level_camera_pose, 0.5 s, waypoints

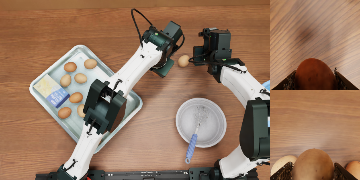R 251 801 446, -5 75 66, 100 0 8, 44. L 80 817 377, 8 99 11, 82 0 -57, 44. Camera 898, -1 94 34, 100 1 0
R563700362495575566600500508044 L520704344508599511582500443044

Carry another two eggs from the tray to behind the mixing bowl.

R567713361497576565600500504040 L524714343510599513580500440040
